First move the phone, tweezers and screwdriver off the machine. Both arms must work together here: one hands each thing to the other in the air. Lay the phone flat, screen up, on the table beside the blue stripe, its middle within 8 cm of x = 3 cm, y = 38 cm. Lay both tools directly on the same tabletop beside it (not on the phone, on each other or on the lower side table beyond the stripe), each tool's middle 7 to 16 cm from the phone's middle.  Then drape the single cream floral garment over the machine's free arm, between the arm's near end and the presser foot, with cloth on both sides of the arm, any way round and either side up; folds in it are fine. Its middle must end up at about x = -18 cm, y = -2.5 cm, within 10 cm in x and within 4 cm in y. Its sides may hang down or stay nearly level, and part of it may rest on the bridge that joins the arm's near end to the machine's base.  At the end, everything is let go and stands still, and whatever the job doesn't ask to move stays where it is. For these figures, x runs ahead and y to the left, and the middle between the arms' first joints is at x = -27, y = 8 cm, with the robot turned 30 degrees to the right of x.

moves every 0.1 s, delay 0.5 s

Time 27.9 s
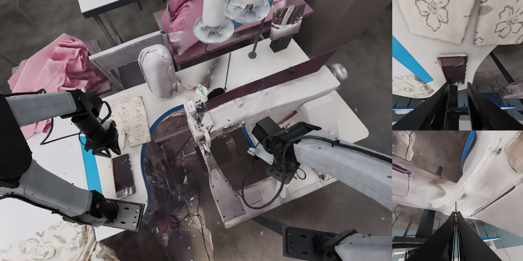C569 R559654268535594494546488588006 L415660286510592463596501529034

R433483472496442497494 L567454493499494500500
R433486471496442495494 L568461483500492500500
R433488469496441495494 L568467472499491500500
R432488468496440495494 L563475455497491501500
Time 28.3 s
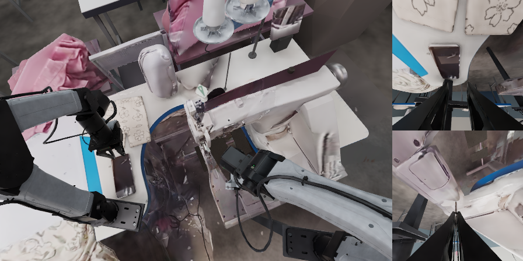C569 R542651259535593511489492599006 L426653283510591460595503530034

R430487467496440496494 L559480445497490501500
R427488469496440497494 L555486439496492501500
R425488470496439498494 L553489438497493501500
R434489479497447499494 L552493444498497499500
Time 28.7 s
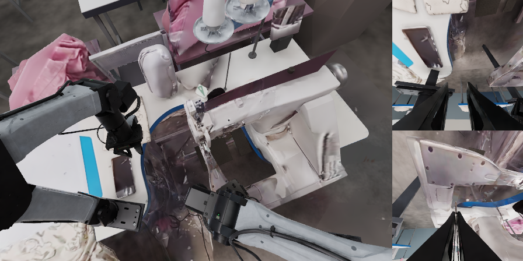C569 R520649249525593527435496575006 L448641280509593464597501526034

R441489487498454500494 L550496449499499498500
R457490494498467500494 L535502461498499499500
R466491496499477500494 L522507471498499501500
R479492496499486501494 L512507486498497501500
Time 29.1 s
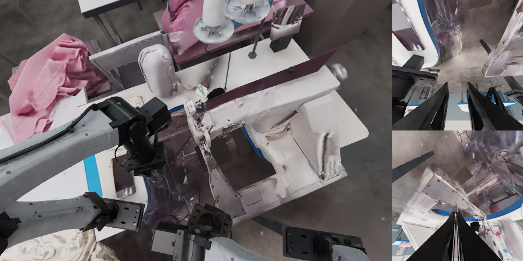C569 R498648239510594532403501526006 L466635261507593465598501522034

R487492495498491501494 L507507494498496502500
R492492495498494501494 L504506498498497502500
R492491495498496501494 L503505500498497502500
R492491495498497502494 L502504499498498502500
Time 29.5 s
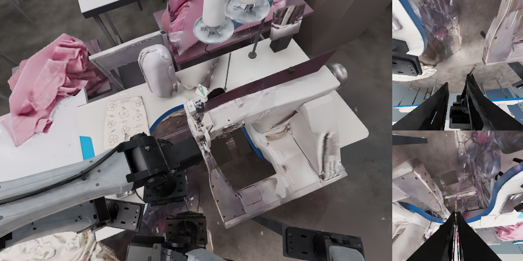C569 R484648237498594533400502490006 L477635245506593465599499515034

R492491494498498502494 L502504499498498502500
R494493495 L502503499
R498495497 L502502500
R501498498
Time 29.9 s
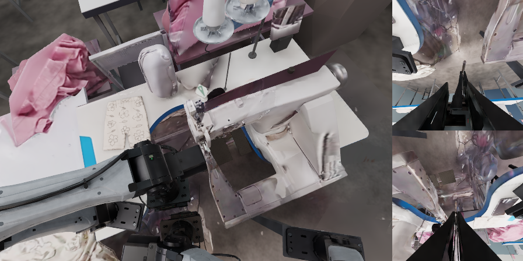C569 R483648237497594533401503484006 L478635244507593465599499517034

R502499499
hold
hold
hold
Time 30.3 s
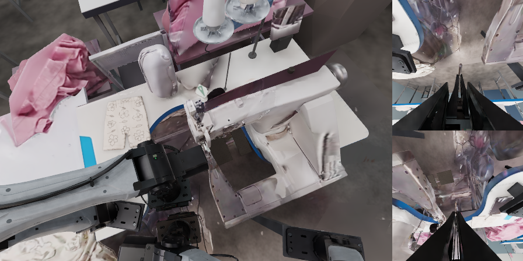C569 R480646237494595532401500483006 L479636244505593464598502518034

hold
L507510505501502497500
L514521509502504495500
L508528506500504497500
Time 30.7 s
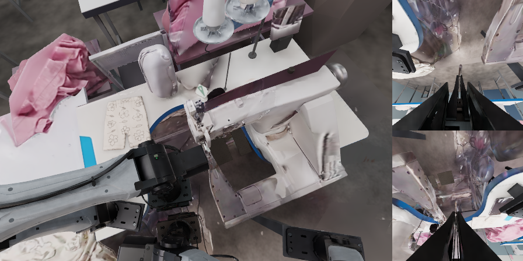C569 R481646236496595531401501483006 L479637244505593463598501518034

L498530502499503501500
L495519501
L498509501
L501503502
L500502502
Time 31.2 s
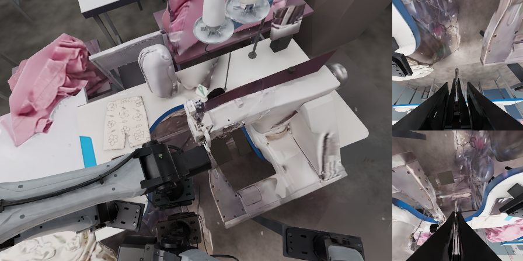C569 R481646236496595531401501483006 L481641245506593463599500517034

L498502501
L498502501
L497502501
L498501500
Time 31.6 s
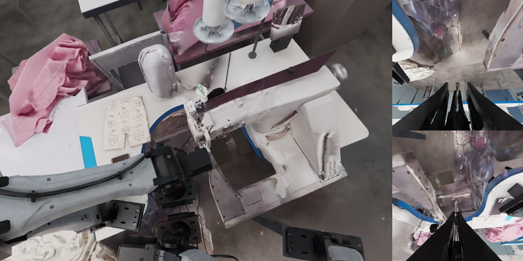C569 R481646236496595531401501483006 L481646245504593462599502516034

L498501500500501500466
L499500500500501500466
L500500500500500500487
L499500500500500500495
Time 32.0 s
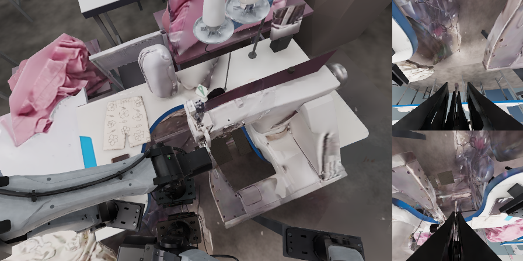C569 R481646236496595531401501483006 L480646245505593463599501515034

L499500500500500500495
L499500500500500500495
hold
hold
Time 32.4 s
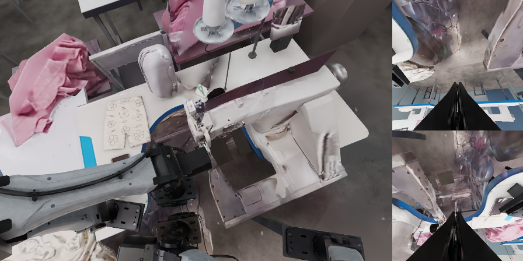C569 R481646236495595531401501483006 L480646245505593462599501515006

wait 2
R507500500500500497520
R514500499500501494520
R502488497501504501516 L498500500501503500495
R489475496502508509500 L498499500501505499495
R501470505504515517500 L488500508501507499495
R520469516505522521500 L478501515500509499495
R552481530506528520500 L461503530500506500495
R567493539506532519500 L451503540500504499495
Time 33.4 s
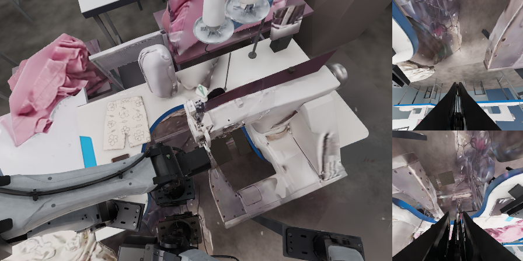C569 R482646236498595531401503483024 L480646245504592462599501514006

R574505546506535518500 L443503548500501499495
R572509547506535519500 L441503550500501500495
R567508544506533520500 L440504551500501500495
R564506543506531521500 L440506550499501501495
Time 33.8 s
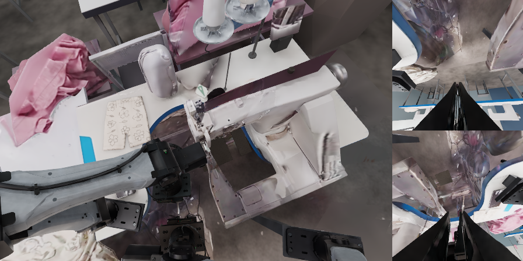C569 R487638236488593534401488497024 L475648250503592461600500510006

R558504544507528523475 L437508549500502501495
R553504545507525524475 L435509550502503500495
R548501555510523525490 L427512533502505500495
R544498564512522526500 L422514518501505501495
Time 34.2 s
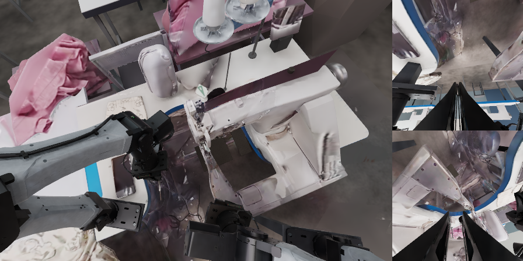C569 R515641249489590541407476529024 L456650267508592462598499519006

R542503573512521520500 L420516500500506501495
R540508577511519516500 L420518491499506501495
R535516576508515511500 L421520484498504501495
R533522574505513509500 L422520482497502501495
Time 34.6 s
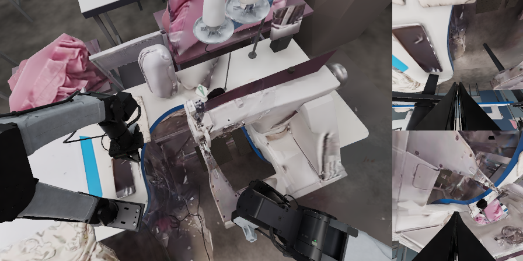C569 R538643263486585551428456554000 L434654282511592462596499527006

R527519571505511508500 L426522488500500502495
R523511574507511508500 L429523496503498504495
R516504562508508507500 L447526500504499504495
R513503547507506505500 L464528497503500503495
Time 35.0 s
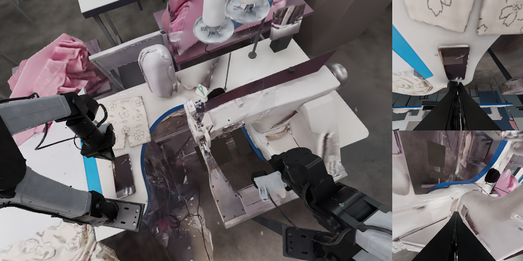C569 R557649284493581558455446571000 L409658280513591462595499531006

R506500526506502504500 L483528495
R502499514505501503500 L492527496500501501495
R501498508504500502500 L498524495498501500495
R501498506503500502500 L500521495497500499495
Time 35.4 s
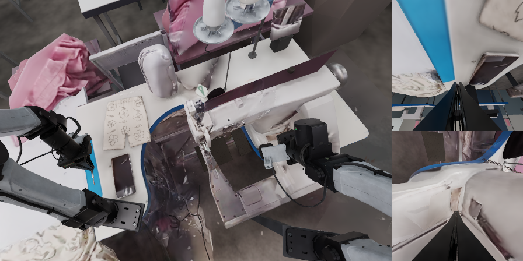C569 R567658303499583556468447578000 L388666275516591462592500539006

R501498505503500502500 L500514497
R501499505503500502500 L500508498
R501499505 L499504499
R501501502 L499503499
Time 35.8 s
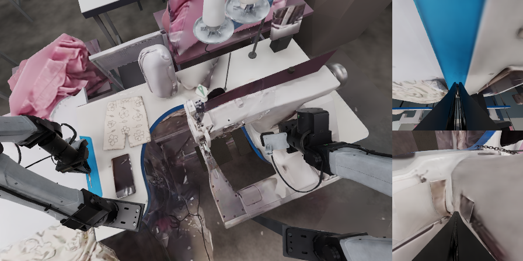C569 R568658308498581558470444577000 L385674272516591462593499538006

L499502499
R501502499 L499502499
R501502498 L500502499
R501503497
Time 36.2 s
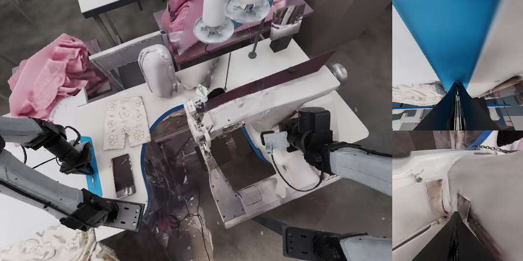C569 R568658310497580560471442576000 L385676272517590461593499538006

R500502497
R501502497
R500502497
R500501498
